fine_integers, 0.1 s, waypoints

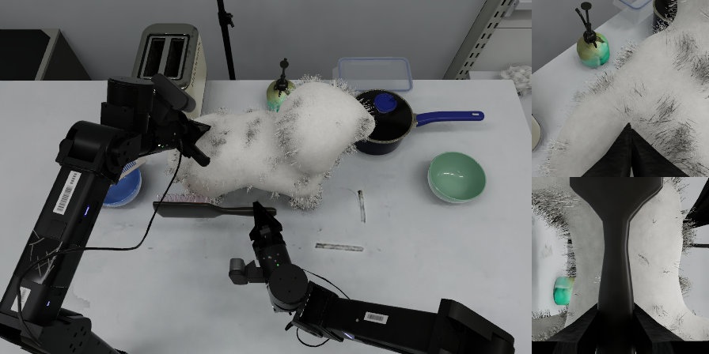R 303 22 183, 95 31 -2, 2 3 100, 23. L 424 121 282, 53 -52 -67, -71 -70 -2, 0. Camera 19 -19 895, 45 3 -89, 1 -100 -3
30293,2176,18277,10369,14670,14130,2269,42446,12141,28214,24157,-10272,10851,0

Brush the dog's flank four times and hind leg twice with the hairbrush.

27720,-896,19881,10377,14997,14256,0,41940,12365,26874,24579,-10194,9967,0
